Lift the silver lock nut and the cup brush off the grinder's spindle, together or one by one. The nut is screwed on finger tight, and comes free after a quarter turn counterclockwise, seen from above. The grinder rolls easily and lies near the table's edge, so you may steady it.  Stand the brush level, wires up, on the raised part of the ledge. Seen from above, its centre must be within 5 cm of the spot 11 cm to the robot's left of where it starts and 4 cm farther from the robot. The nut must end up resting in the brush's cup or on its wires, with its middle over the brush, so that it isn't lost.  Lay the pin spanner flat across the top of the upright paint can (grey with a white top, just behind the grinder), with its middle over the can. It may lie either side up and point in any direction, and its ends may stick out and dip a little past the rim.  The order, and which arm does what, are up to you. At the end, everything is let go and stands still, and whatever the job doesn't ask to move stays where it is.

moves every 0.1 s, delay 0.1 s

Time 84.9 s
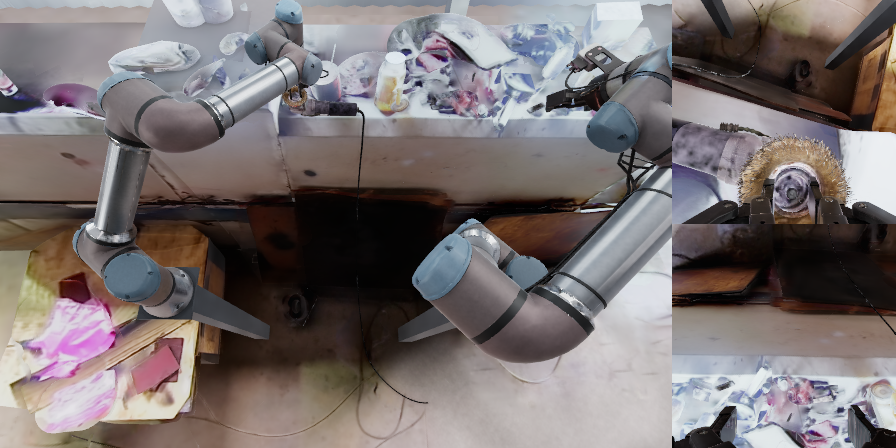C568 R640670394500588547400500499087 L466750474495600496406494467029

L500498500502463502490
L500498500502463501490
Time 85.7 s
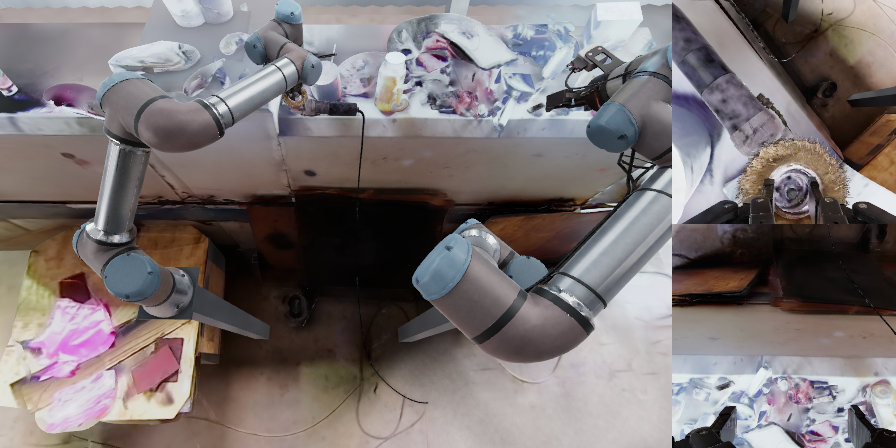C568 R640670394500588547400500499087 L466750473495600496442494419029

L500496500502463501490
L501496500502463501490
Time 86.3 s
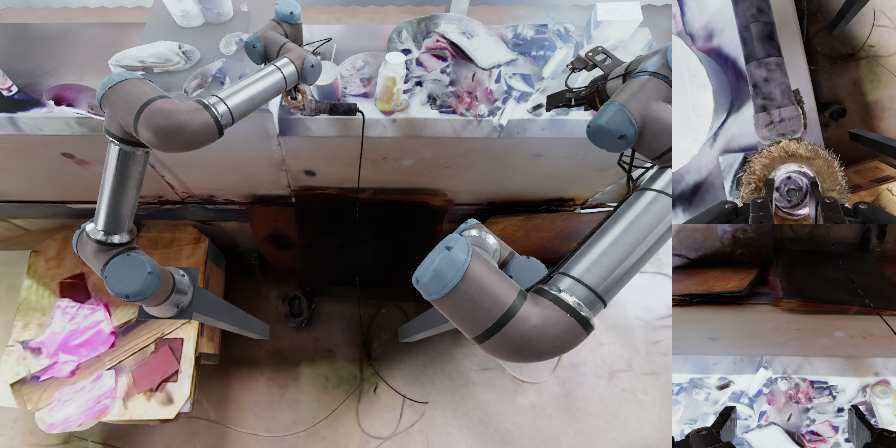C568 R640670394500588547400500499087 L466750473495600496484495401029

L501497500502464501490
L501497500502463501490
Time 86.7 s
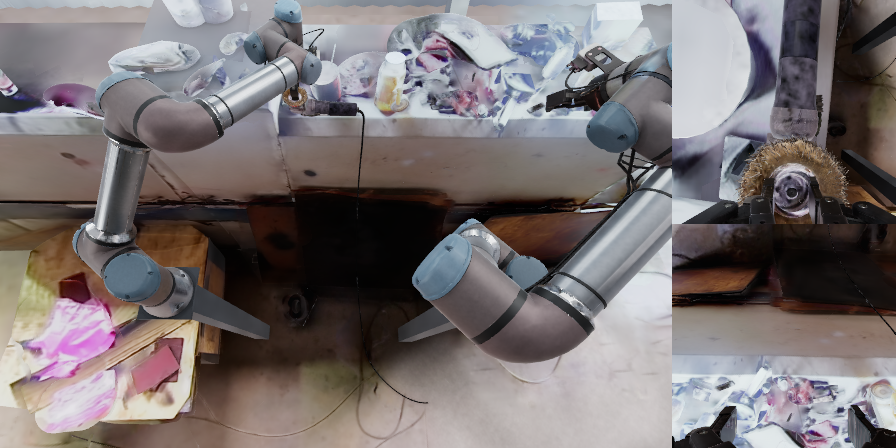C568 R640670394500588547400500499087 L466749473495600496514497401029

L500498500502469501490
L500498500501478501490
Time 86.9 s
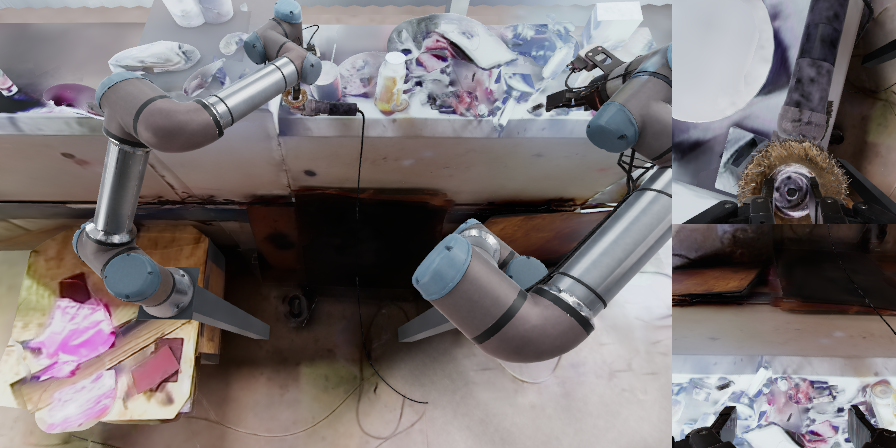C568 R640670394500588547400500499087 L466749473495600496528497404029

L500498501501485501490
L500498501500492500490
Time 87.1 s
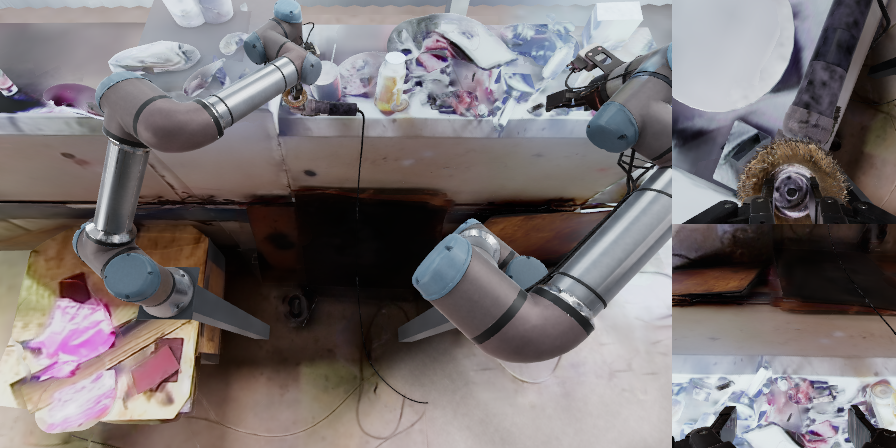C568 R640670394500588547400500499087 L466749473495600496537498407029

L500498501500496500490
hold
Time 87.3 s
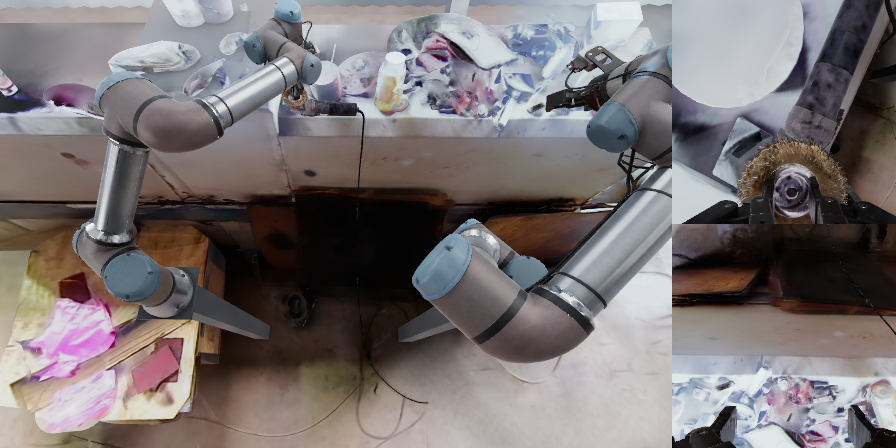C568 R640670394500588547400500499087 L466749473495600496540498408029

hold
hold
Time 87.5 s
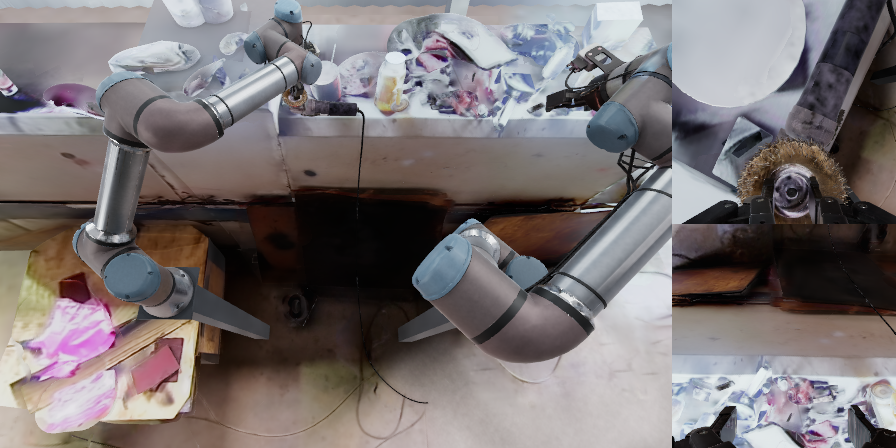C568 R640670394500588547400500499087 L466749473495600495540498408029

hold
hold
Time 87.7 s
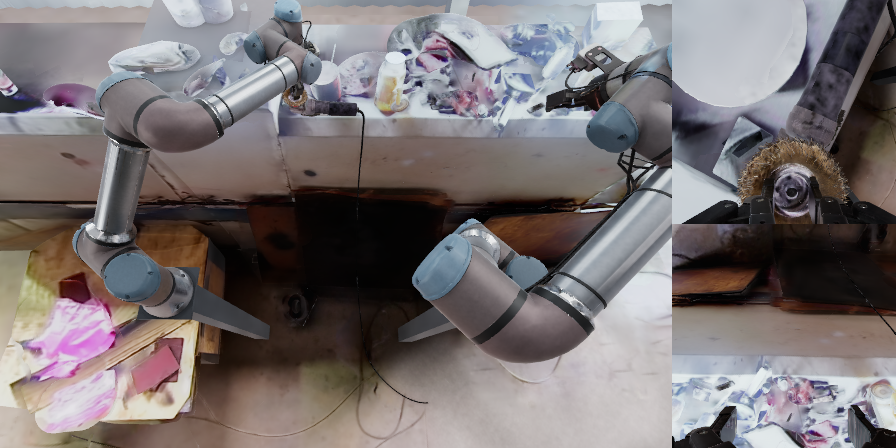C568 R640670394500588547400500499087 L466749473495600495541498409029

hold
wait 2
R498504506500497500500 L501500499500500500514
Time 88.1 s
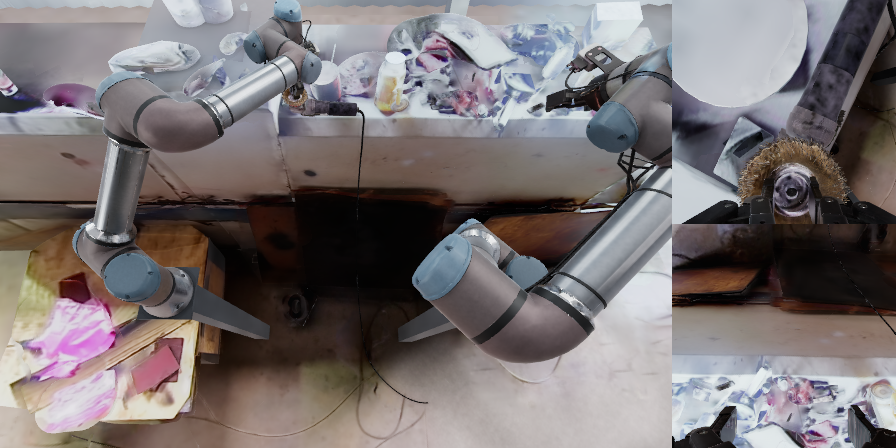C568 R640670394500588547400500499087 L466749474495600496541498409029

R495508512500493500500 L501500499500500500507
R489519529500484500494 L501500499500500500507
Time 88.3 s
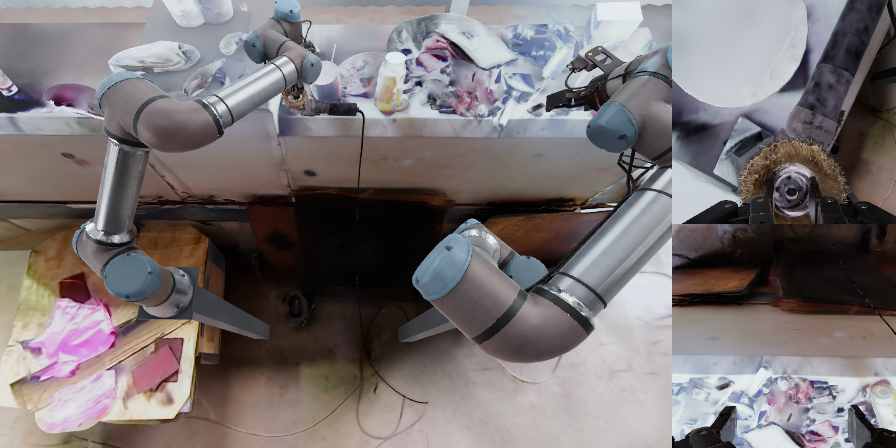C568 R640670395500588547400500498087 L466749474495600496540498409029

R483529545500476500494 L500500500500500500507
R475542564499465499489 L500494500
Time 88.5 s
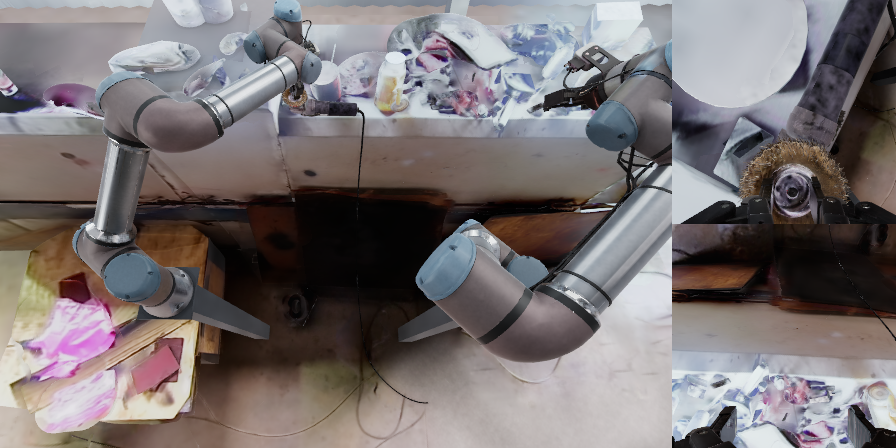C568 R639672398496588547400500491087 L466749474495600496540498409038

R469552579499457499489 L500489500
R464559589499451499487 L501482497505503501500
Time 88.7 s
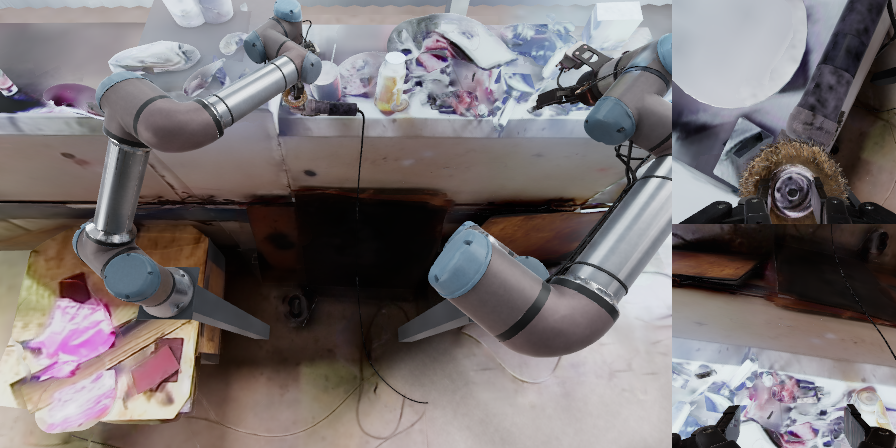C568 R636677406490589545403501477081 L466749474495600495540498409036

R461564595499447499488 L501476495511505502500
R460565598500445499487 L500481489520510503500
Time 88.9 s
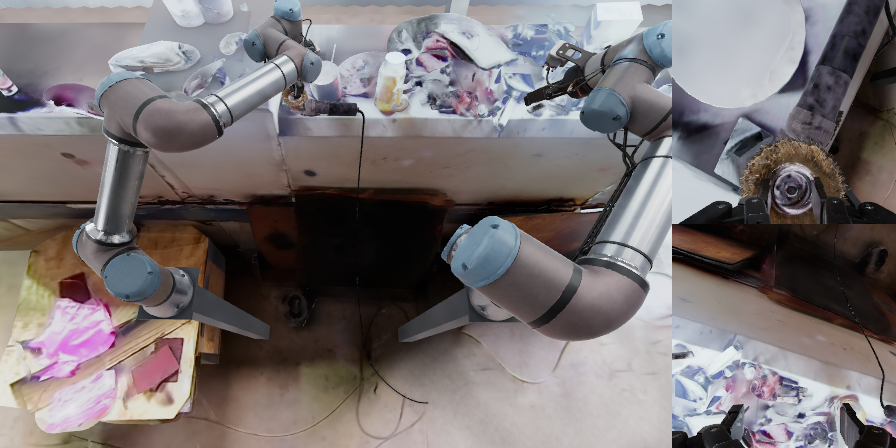C568 R632684417481589541410501457076 L467746473495600497540500408036

R459567600500444499488 L499488485528515504500
R459567601500444499487 L498495481534518505500
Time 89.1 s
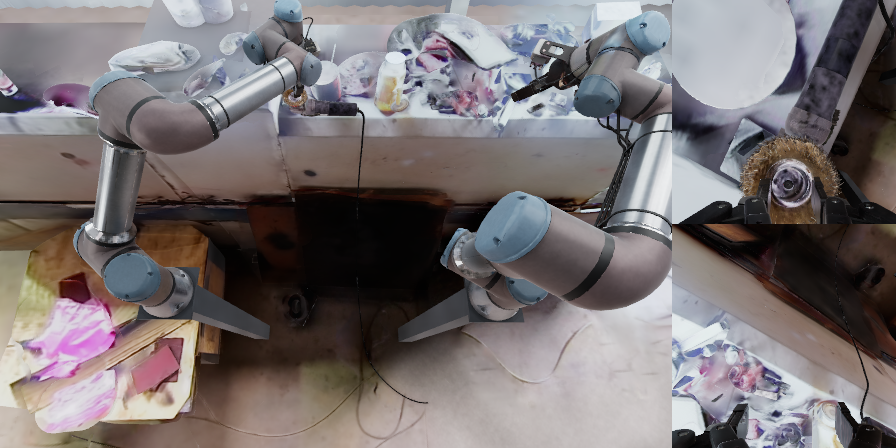C568 R627692429472589536422501437069 L467744472494600506535508407036

R459568601500444499489 L498499478538520505500
R459568601499444499487 L497502476540521505495
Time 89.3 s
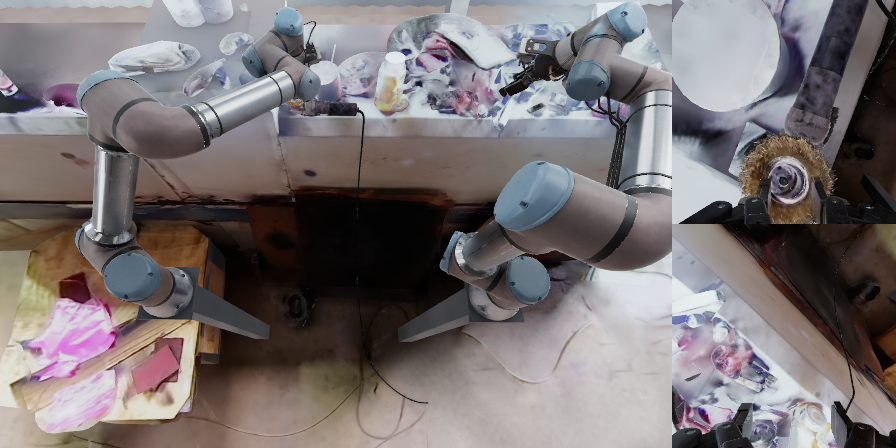C568 R623700441466589528439501421064 L467744470493597522527523407036

R459569600499444499488 L497502475541521505495
R461570598499444499488 L497502475540520505493
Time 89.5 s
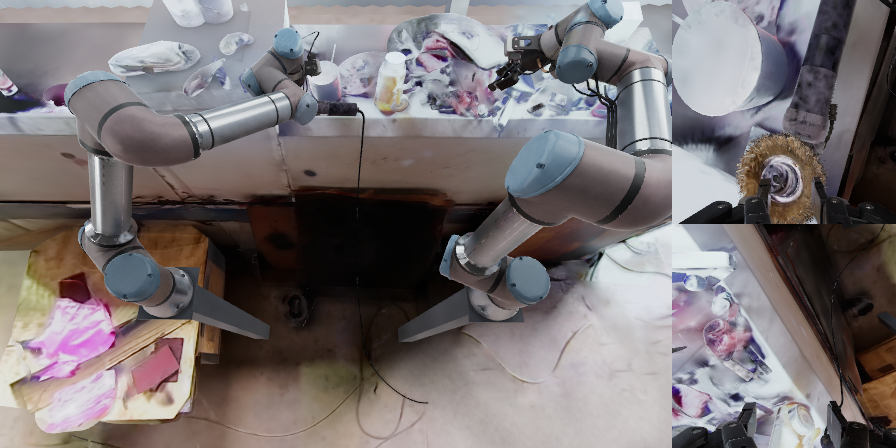C568 R618707453460590519459501409058 L467745467494592538518539410036

R462571596499445499489 L497502476538519505490
R467575587499448499491 L497501479531515504500
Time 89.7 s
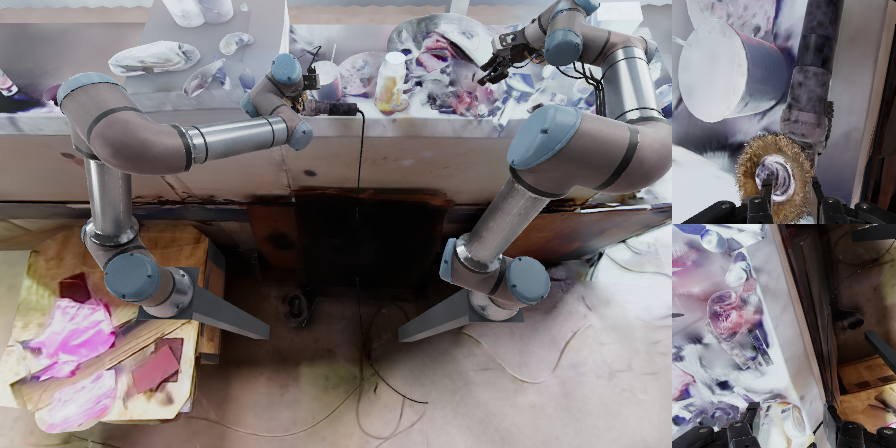C568 R614715465458590509481501402052 L467745464496584554510554416031

R472579579499452499492 L497500483525512504500
R479583565499457499495 L497499488516508503500
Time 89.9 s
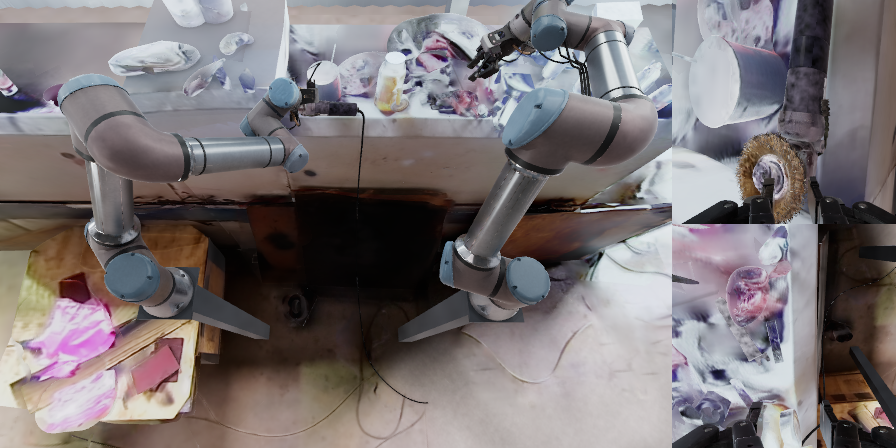C568 R610724476457590500503501400047 L467745462498577564504564423027

R485586554499462499500 L497499493510505502500
R491587542499467500500 L498499496505502501500
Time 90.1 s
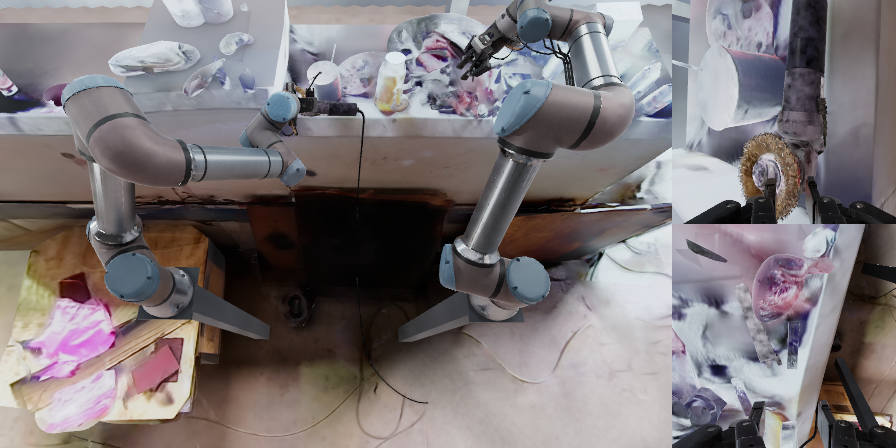C568 R608734484458591492520500402044 L467745461500572569501569428026

R495586535499471500500 L499500499
R497572526500477500500
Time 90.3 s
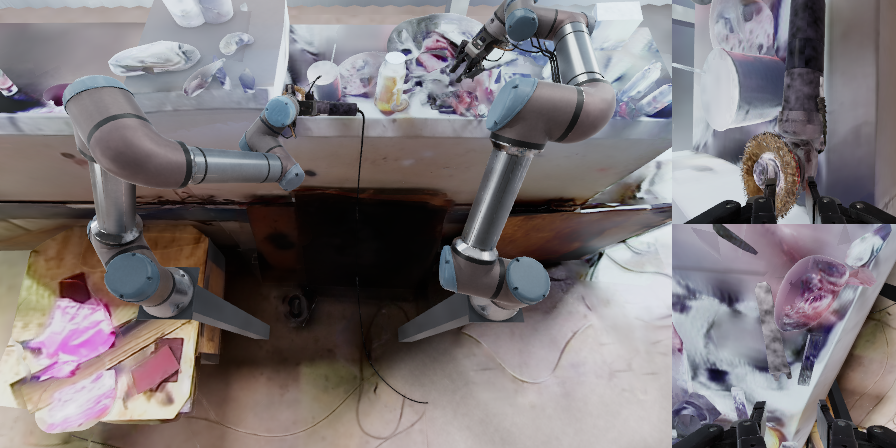C568 R607744489460591486533500406043 L466745460500571570500570429026

R498558519500483500500
R499539512500489500500
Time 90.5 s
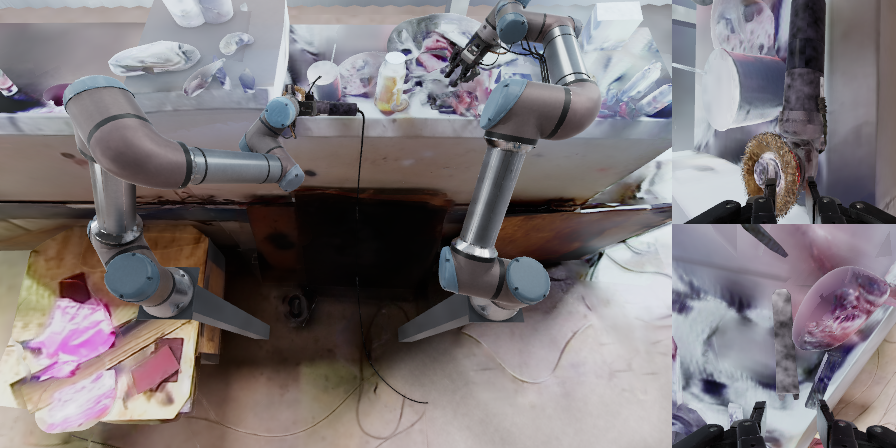C568 R607753492461591482542500409043 L466745460500571571500571429026

R499524507500493500500
R499514504500496500500
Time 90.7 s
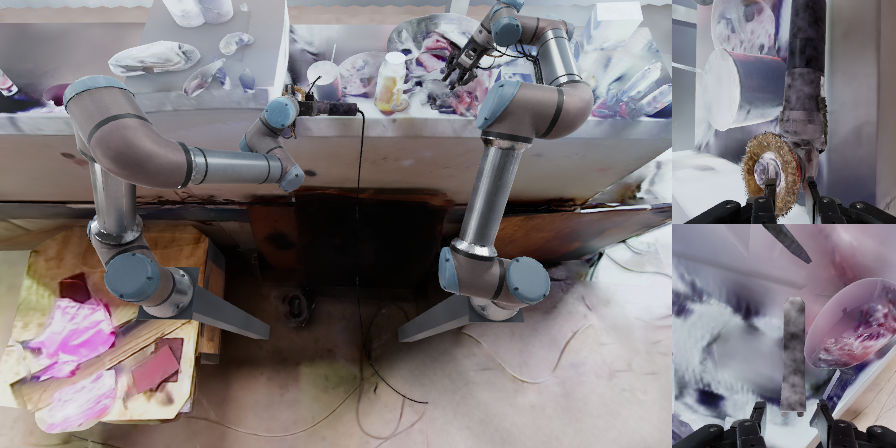C568 R607757493462591481545500411043 L466745460500571571500571429026

R500507502
R500504501
